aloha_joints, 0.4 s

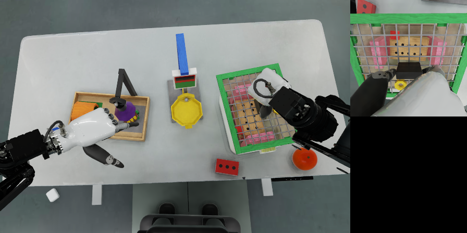R joints 104 -46 -22 103 -90 29 -15, 421 -215 132, 2 -12 -99, 98 19 0, 45, tips 34 92 227, 44 156 226, 11 109 168, -6 123 161, -22 138 155. L joints -62 75 -6 -111 93 2 -23, 303 169 159, -13 -57 -81, 93 -35 10, 91, tips -66 62 229, -74 178 214, -16 105 170, 1 120 164, 17 134 159. Camera 160 -10 869, 29 5 -96, 1 -100 -5
[-1.088, 1.315, -0.112, -1.940, 1.623, 0.034, -0.407, 0.97, -0.066, 0.062, 0.229, -0.074, 0.178, 0.214, -0.016, 0.105, 0.170, 0.001, 0.120, 0.164, 0.017, 0.134, 0.159, 1.809, -0.811, -0.377, 1.790, -1.570, 0.504, -0.263, 0.47, 0.034, 0.092, 0.227, 0.044, 0.156, 0.226, 0.011, 0.109, 0.168, -0.006, 0.123, 0.161, -0.022, 0.138, 0.155]

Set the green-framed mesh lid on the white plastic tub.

[-1.088, 1.315, -0.112, -1.940, 1.623, 0.034, -0.407, 1.00, -0.066, 0.062, 0.229, -0.074, 0.177, 0.215, -0.016, 0.105, 0.170, 0.001, 0.120, 0.164, 0.017, 0.134, 0.159, 1.785, -0.793, -0.384, 1.787, -1.570, 0.492, -0.296, 0.29, 0.034, 0.092, 0.227, 0.044, 0.156, 0.225, 0.011, 0.109, 0.168, -0.006, 0.123, 0.161, -0.022, 0.138, 0.155]
